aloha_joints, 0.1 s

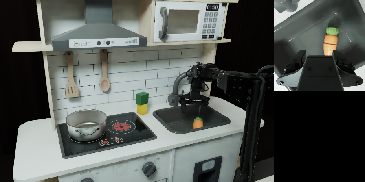R joints -21 8 3 -3 65 14, 341 -137 153, 21 -13 -97, -55 -83 -1, 50. Camera -228 362 497, 84 -41 -36, -43 -90 2
[-0.362, 0.145, 0.047, -0.055, 1.142, 0.241, 0.99]

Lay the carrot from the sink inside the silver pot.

[-0.431, 0.185, 0.023, -0.058, 1.127, 0.242, 1.00]
